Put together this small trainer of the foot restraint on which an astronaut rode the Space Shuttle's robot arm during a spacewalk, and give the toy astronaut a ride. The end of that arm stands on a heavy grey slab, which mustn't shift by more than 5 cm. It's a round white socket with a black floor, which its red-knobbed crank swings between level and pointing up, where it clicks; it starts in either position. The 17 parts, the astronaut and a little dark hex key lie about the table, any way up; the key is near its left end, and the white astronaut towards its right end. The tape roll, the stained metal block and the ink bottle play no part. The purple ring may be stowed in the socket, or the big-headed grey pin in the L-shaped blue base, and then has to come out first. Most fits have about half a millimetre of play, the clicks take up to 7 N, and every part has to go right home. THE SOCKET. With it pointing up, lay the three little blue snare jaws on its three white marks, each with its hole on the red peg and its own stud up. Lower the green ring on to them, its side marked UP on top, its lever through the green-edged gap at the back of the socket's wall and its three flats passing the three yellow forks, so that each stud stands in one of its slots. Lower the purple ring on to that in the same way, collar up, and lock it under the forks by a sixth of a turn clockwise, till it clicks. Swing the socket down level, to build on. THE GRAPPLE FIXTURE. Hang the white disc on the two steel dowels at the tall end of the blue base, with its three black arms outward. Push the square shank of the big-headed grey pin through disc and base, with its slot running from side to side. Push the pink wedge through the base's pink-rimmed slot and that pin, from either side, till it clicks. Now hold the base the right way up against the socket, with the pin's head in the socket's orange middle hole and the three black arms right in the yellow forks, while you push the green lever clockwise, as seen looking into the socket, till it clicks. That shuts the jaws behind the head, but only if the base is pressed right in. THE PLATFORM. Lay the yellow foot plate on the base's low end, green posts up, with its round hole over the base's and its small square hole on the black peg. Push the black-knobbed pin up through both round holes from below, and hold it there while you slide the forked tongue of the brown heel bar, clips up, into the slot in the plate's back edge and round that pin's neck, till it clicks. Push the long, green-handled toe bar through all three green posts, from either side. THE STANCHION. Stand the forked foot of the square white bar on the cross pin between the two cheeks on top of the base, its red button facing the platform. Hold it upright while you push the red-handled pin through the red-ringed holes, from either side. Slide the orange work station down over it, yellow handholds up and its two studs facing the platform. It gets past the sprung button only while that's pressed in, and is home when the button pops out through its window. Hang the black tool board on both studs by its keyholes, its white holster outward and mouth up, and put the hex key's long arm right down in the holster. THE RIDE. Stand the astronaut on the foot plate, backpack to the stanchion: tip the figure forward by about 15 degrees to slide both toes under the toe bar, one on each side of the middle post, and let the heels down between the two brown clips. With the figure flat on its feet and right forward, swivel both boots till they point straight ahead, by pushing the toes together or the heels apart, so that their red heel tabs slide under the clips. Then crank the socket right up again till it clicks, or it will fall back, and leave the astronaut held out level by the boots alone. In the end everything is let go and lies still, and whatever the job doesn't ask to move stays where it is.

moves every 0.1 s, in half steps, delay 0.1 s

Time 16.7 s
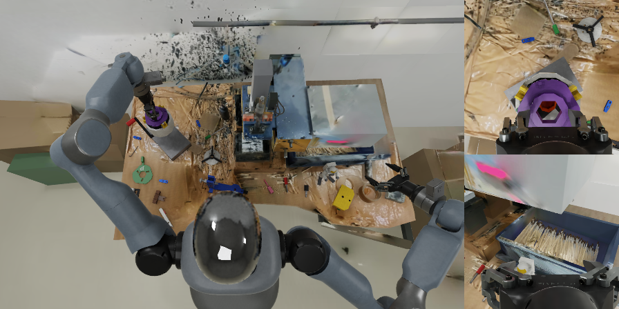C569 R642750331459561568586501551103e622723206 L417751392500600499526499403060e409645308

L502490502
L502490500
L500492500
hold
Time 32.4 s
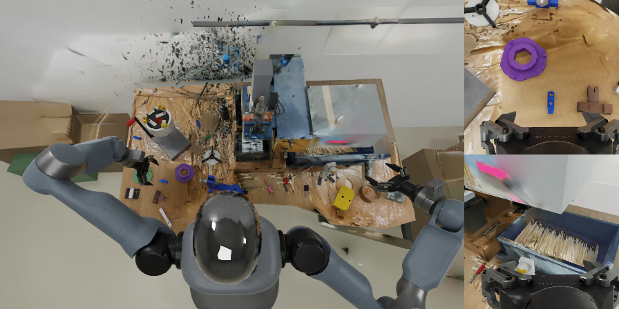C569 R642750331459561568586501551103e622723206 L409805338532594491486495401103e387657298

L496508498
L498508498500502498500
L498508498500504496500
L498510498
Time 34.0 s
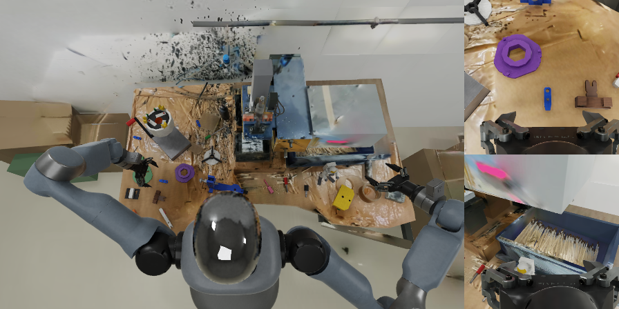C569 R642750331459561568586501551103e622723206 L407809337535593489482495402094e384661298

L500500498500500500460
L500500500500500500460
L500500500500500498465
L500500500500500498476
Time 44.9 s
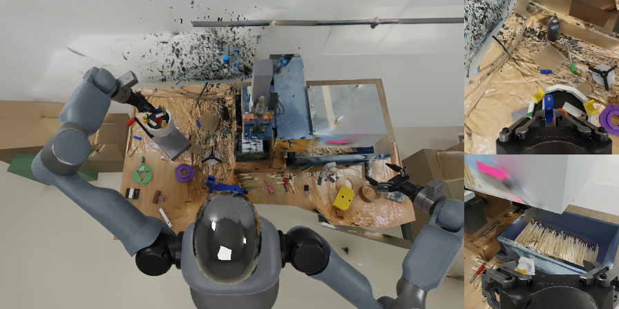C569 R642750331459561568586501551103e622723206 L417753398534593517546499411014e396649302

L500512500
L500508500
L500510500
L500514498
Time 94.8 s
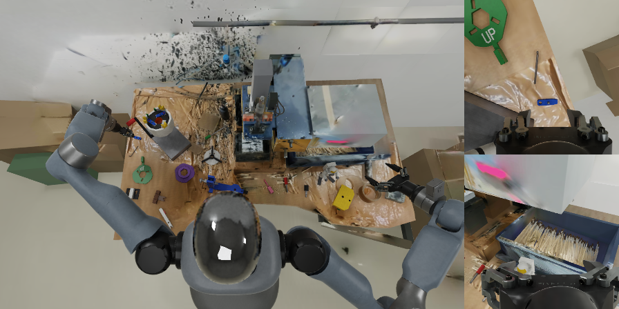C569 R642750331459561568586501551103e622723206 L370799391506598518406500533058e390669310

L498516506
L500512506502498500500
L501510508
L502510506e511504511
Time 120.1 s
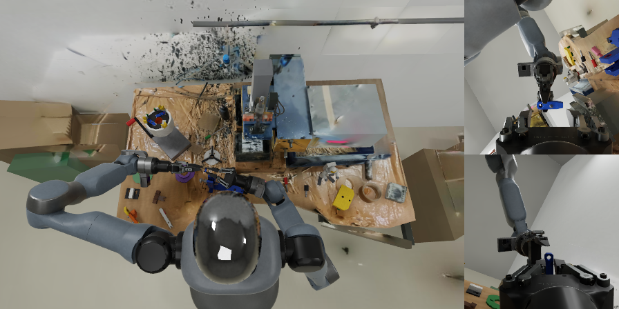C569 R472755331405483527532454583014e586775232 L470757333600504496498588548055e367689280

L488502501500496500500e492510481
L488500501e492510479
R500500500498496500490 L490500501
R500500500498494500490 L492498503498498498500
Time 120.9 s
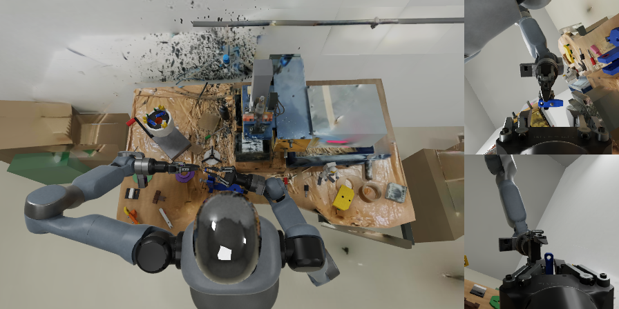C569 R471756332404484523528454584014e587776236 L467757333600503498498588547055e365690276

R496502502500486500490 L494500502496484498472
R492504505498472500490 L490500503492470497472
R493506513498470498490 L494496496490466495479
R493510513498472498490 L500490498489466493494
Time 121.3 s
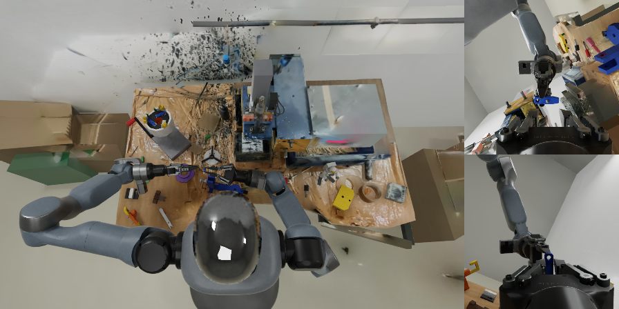C569 R470756331402484508515456588014e588777245 L465758334599503516491590542029e363695262

R497508510498484498490 L500490498485468493500
R501504508 L500492496484470495500
L498490500484470495500
L498488500481470493500
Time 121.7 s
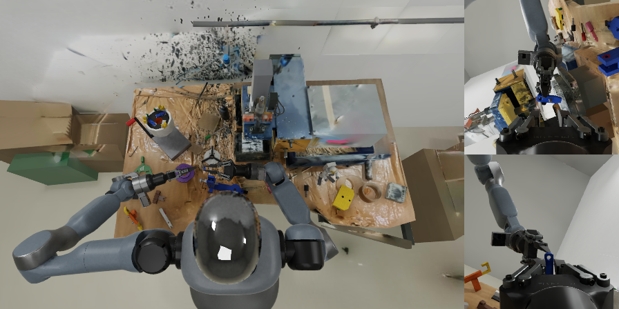C569 R470757333401484502508456590014e589777253 L464757334592503538485595528028e363703238

L498490498477472494500
L500492496476474496500
L500492496476476496500
L500492496475478494500
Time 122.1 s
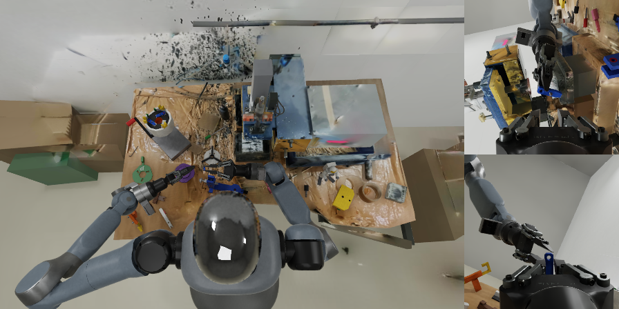C569 R470757333401484501508456590014e589777254 L462757335583509555484598507028e368708220

L498494496473480494500
L498494496471482494500
L498494496469484494500e514478471
L498496496467486494500e508474479
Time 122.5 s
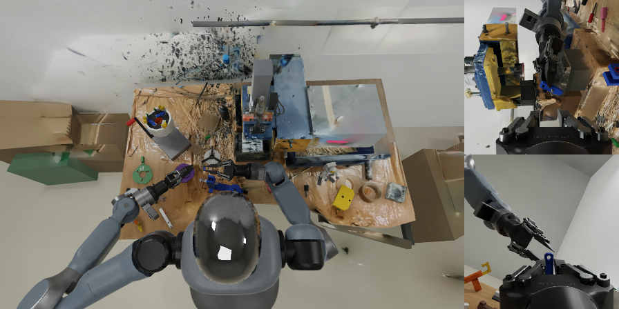C569 R470757333401484501508456590014e589777254 L461756335575519564489598484028e372706210

L498498496467490494500
L498496496467490492500
L496496496467494492500
L496498496467496492500
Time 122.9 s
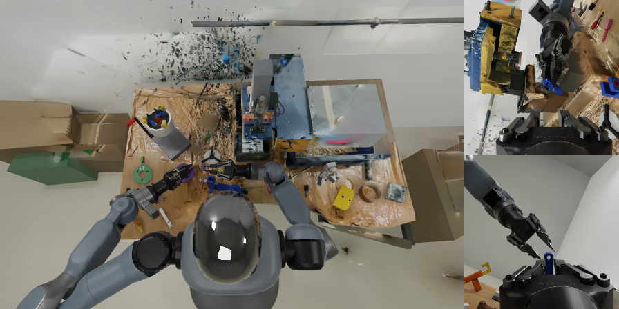C569 R470757333401484501508456590014e589777254 L460756334572529563496592462028e373703208

L494498498467498492500
L494498498465502493500
L492500499467504492500
L488502501467506490500
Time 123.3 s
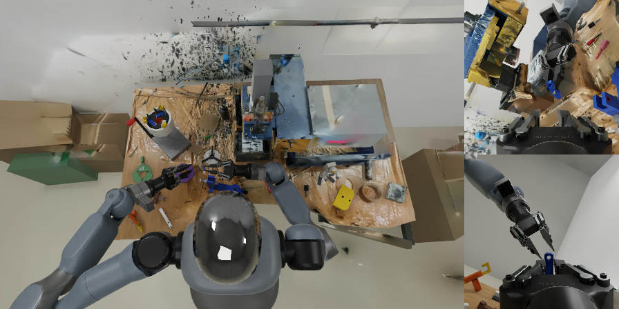C569 R470757333401484501508456590014e589777254 L459756333575540553502578437028e371700213

L486502501467508490500
L484500505469512490500
L486502503471514488500
L484502505473516488500
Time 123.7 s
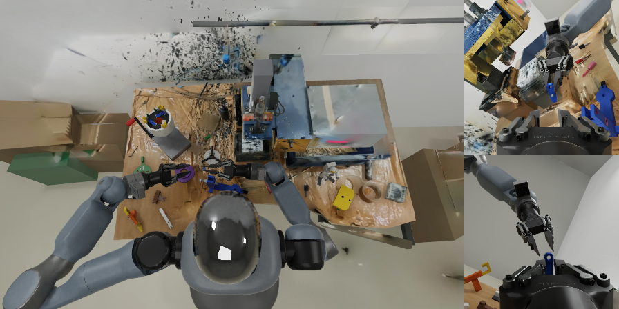C569 R470757333401484501508456590014e589777254 L458755332583544536502561421028e367699223

L484502503473518488500
L482502505475520488500
L490506507485512493500
L497510510494504498500
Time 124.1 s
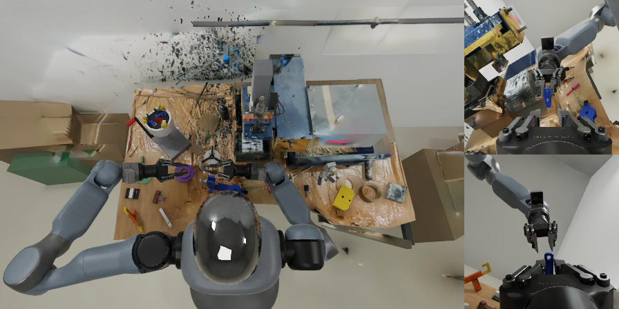C569 R470757333401484501508456590014e589777254 L457755332589541518495548412028e363699235

L506506502
L506506500496502498500
L508506499
L508506501498504498500
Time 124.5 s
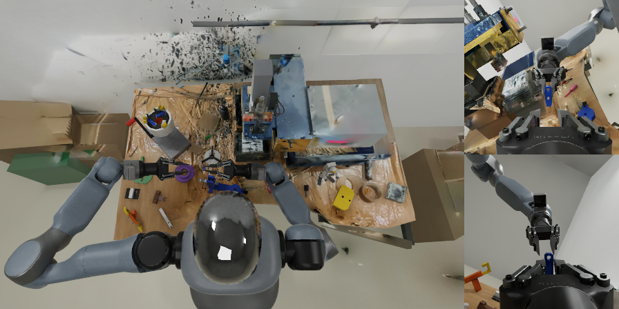C569 R470757333401484501508456590014e589777254 L458756333590541515495546411028e362698239

L508506501498504498500
L506506502496502498500
L506506500496502498500
L506506500
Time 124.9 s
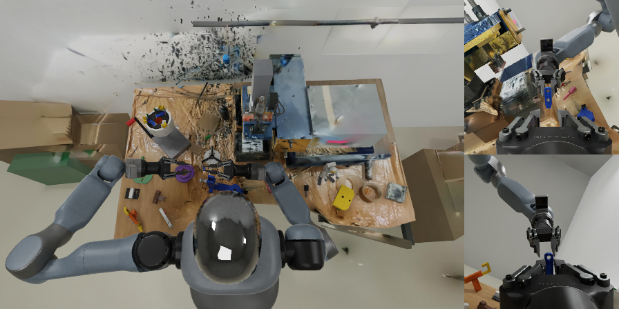C569 R470757333401484501508456590014e589777254 L460757333591540513493545411028e362698243

L506506500496504498500
L508506501
L504506502
hold
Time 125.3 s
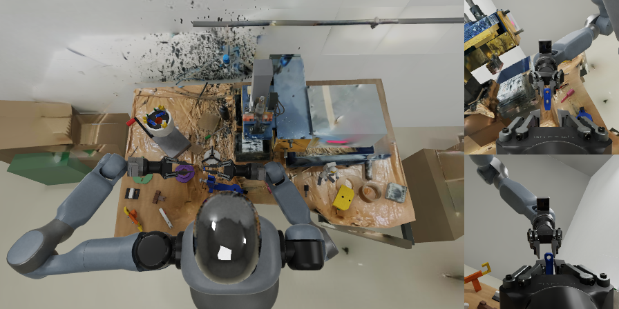C569 R470757333401484501508456590014e589777254 L461757333592539510492543410028e362698245

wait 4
L508504501
L516508503498498500500
L520508500
L518506499498500498500
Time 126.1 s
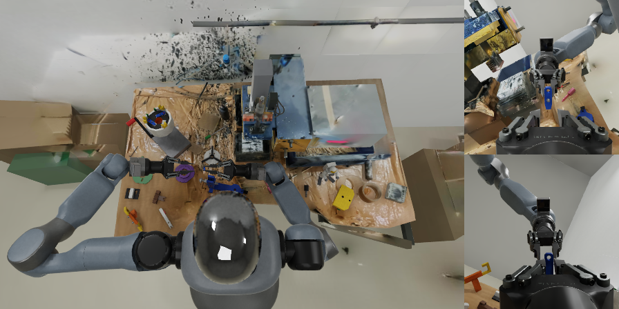C569 R470756333401484501508456590014e589777254 L463759334591539511493542410028e362698247

L516504499
L510502497
L510502497
L512504499
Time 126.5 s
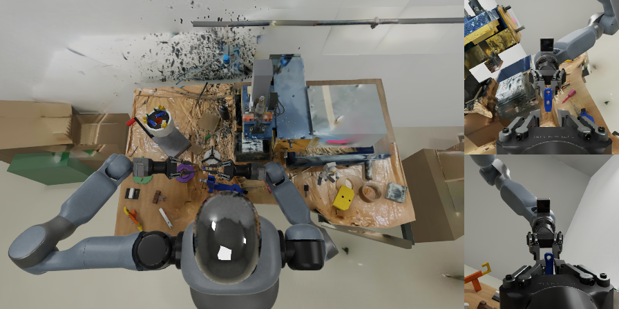C569 R470756333401484501508456590014e589777254 L465760334592539511493542409028e362698249

L514504499
L512504499
L510504499
L510502499
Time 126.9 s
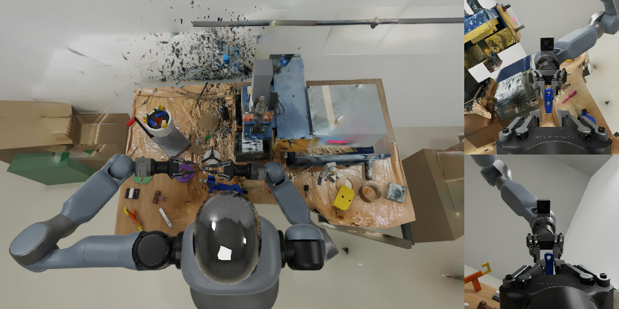C569 R470756333401484501508456590014e589777254 L468761334592539511493542409028e362698250

L510502499
L512502497
L512504497
L508502497
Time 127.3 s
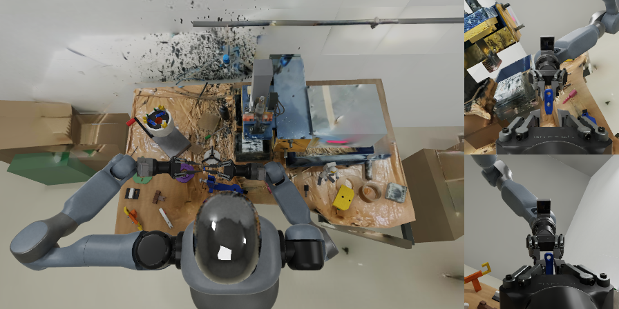C569 R470756333401484501508456590014e589777254 L469761334592539511493542409028e362698251

L508502497
L508502499
L510502499
L510502499
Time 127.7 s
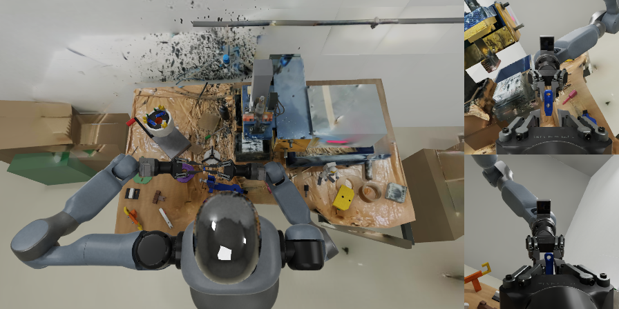C569 R470756333401484501508456590014e589777254 L471762335592539511493542409028e362698253

L508502497
L506502498
hold
hold
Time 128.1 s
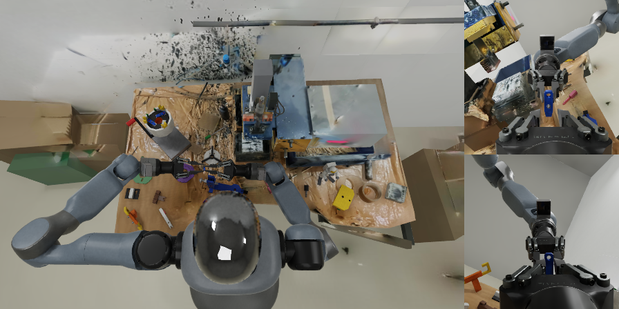C569 R470756333401484501508456590014e589777254 L472762335592539511493542409028e362698253

hold
L500498498498500500472
L500498498498500500472
L500498500500500500482
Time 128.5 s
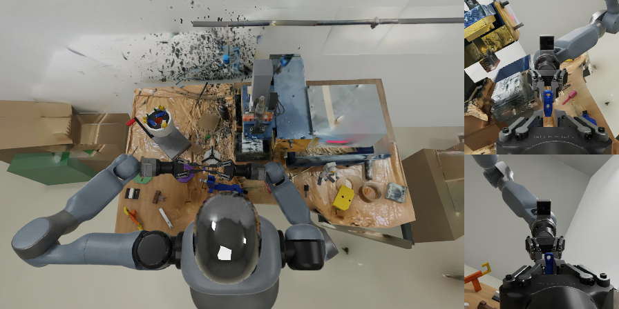C569 R470757332401484501508456590014e589777254 L472762335591539511493541409016e362698254

L500498500500500500487
L500498500500500500487
L500498500500500500487
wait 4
R500502502500500500514
R500502502500500500512
R500502502500500500510
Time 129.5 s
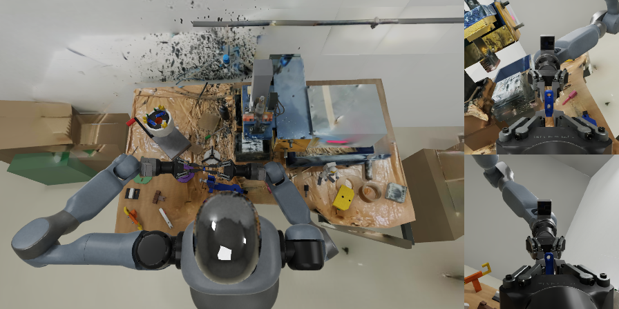C569 R470757333401484501508456590018e589777254 L472762334591539511493541409013e362698253

hold
hold
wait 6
R512502499 L494496498502502504490
R524502498 L488490497505506508490
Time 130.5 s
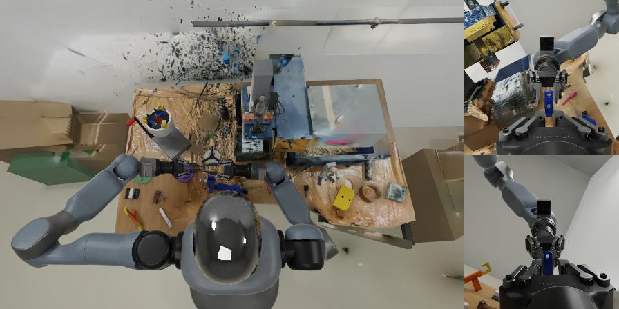C569 R470756332401484501508456590024e589777253 L471762334591540511493541409013e362698253

R532508500 L486488495505506512490
R530508498 L488488495505506512490
R530508500 L488486495507508510490
R530508500 L488488495507506510490
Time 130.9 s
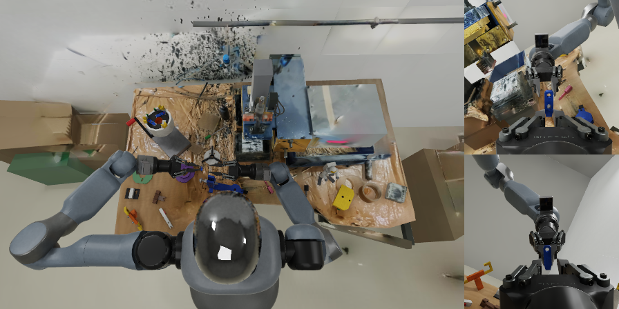C569 R476757332401484501508456590024e592776252 L469759334589546508485544411013e362698251

R518506501 L484488499507506513490
R506504500e495502490 L480484498507510515490
Re491504491 L478480502507510517490
L480486504507508515490
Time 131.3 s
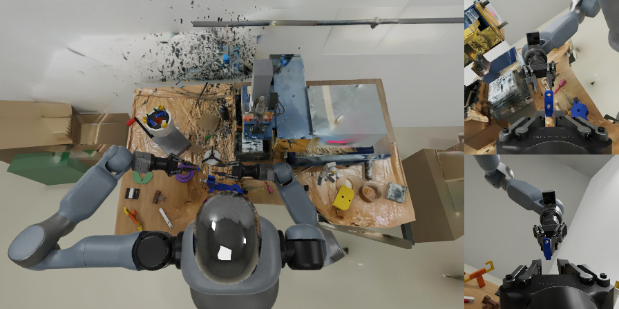C569 R478758332401484501508456590024e593775251 L464756333584555505476546415013e362698250

L480486506509508513490
L478488506507510515490
L475486510507510517490
L481488510507508515490
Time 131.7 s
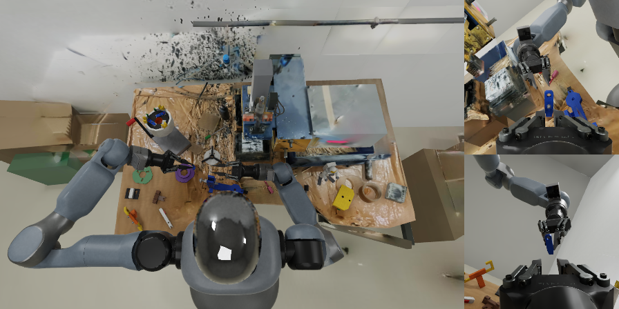C569 R478758332401484501508456590024e593775251 L461754334578562503466547419013e362698251

L481490512507506515490
L479490512507508515490
L475488514509510517490
L477490514507508515490
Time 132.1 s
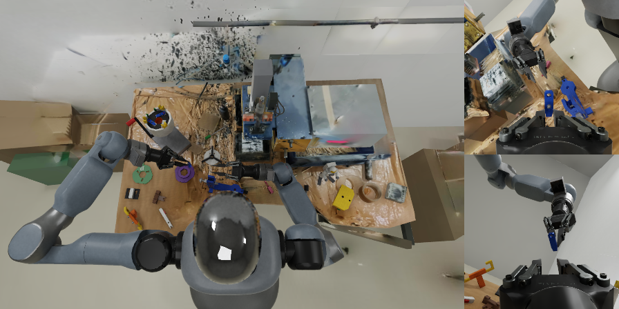C569 R478758332401484501508456590024e593775251 L456752337570571503455547424014e362698255

L481490515507508513490
L477492518507508515490
L477490518507508515490
Re491504493 L477490518507508515490
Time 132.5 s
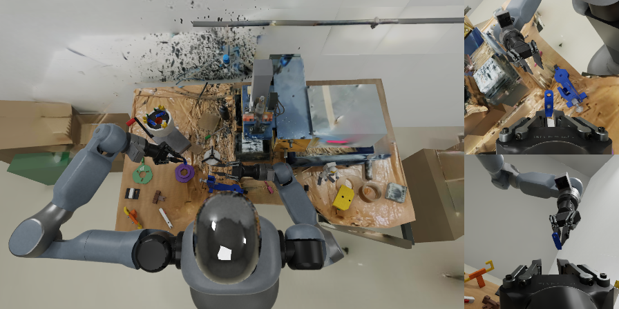C569 R478758332401484501508456590024e592775251 L451749340562578502446546429014e362696259

Re489504493 L477492518507508515490
L479492520507508515490
L480494522507508513490
L478494522507508513490
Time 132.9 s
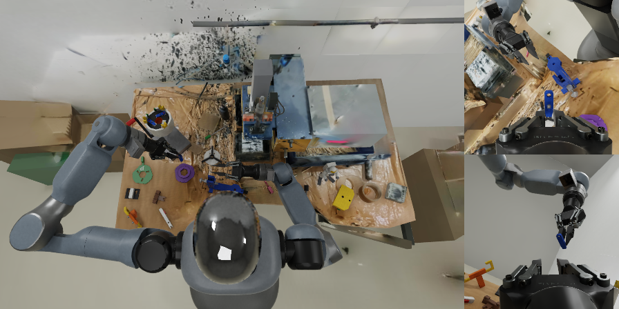C569 R478758332401484501508456590024e591776250 L447748344554584503437543435014e362695263

L483496515505506512490
L485496517505506510490
L481496519507506512490
L480496524507506513490
